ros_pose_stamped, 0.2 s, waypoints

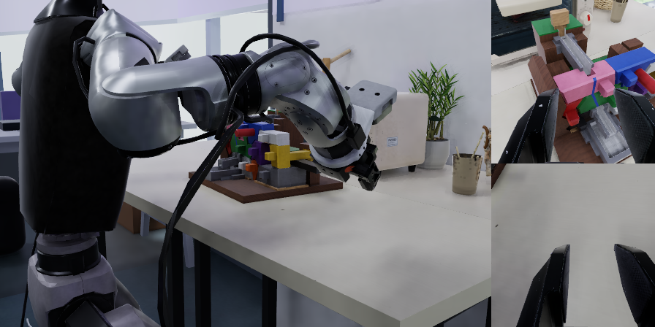R 235 -301 98, 74 34 -59, 26 -94 -22, 34. L 299 184 171, 82 -47 -34, -50 -87 0, 43. Camera -232 -733 236, 55 81 -19, 83 -56 0
right_pose: {position: {x: 0.2355, y: -0.3010, z: 0.0984}, orientation: {x: -0.888, y: -0.069, z: -0.427, w: 0.158}}
right_gripper: {position: 0.0337}
left_pose: {position: {x: 0.2987, y: 0.1844, z: 0.1714}, orientation: {x: 0.792, y: -0.210, z: 0.554, w: 0.148}}
left_gripper: {position: 0.0426}

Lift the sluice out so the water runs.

right_pose: {position: {x: 0.2362, y: -0.3012, z: 0.0979}, orientation: {x: -0.888, y: -0.069, z: -0.427, w: 0.159}}
left_pose: {position: {x: 0.3158, y: 0.1744, z: 0.1811}, orientation: {x: 0.796, y: -0.167, z: 0.569, w: 0.120}}
left_gripper: {position: 0.0415}
